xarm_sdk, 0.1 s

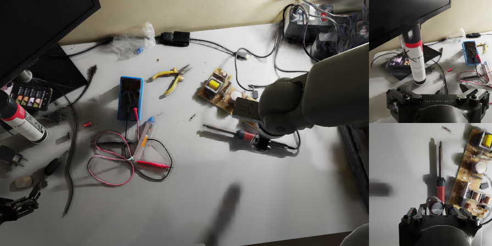R 350 -230 82, 10 -4 -99, 91 -39 11, 37. L 302 351 173, 79 -19 -59, -27 -96 -4, 102. Camera 88 -4 999, 34 -4 -94, -12 -99 0
right.set_servo_cartesian([349.8, -229.6, 81.8, 173.8, 0.1, 66.7])
right.set_gripper_position(309)
left.set_servo_cartesian([302.1, 351.0, 172.8, -175.8, -54.1, -18.9])
left.set_gripper_position(850)

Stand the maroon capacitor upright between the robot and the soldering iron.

right.set_servo_cartesian([332.3, -200.0, 81.5, 174.0, -0.1, 66.2])
right.set_gripper_position(4)
